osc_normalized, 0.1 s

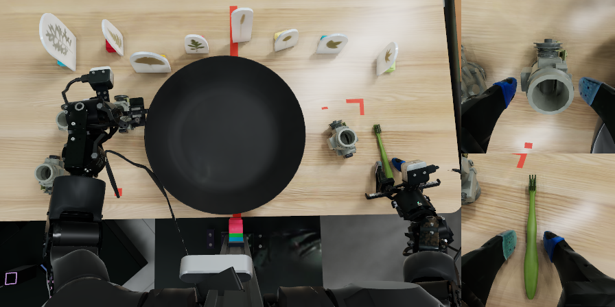R 215 -368 13, 80 14 -59, 18 -98 1, 32. L 340 262 49, 25 3 -97, 9 -100 0, 77. Camera 146 1 850, 12 1 -99, -2 -100 -1

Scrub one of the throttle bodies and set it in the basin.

[0.002, 0.000, -0.001, -0.003, -0.005, 0.010, 1.00, -0.002, 0.000, -0.006, -0.007, 0.006, 0.001, 0.21]
